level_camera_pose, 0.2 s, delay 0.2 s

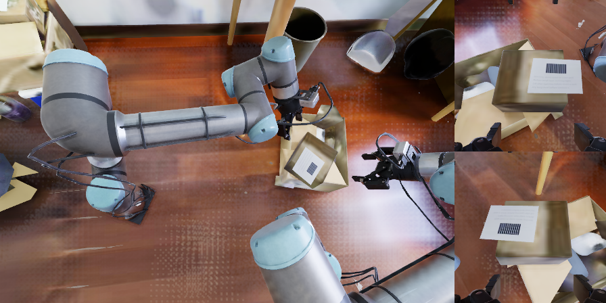R 479 658 219, -41 87 27, 55 0 83, 87. L 272 655 355, 40 88 -27, -56 1 -83, 88. Camera 976, 5 92 38, 100 -6 0
R620664305459587527555500583087 L568664339540588473444501417088

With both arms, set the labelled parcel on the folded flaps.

R620665305459587527555501583087 L568664339540588473444500417087
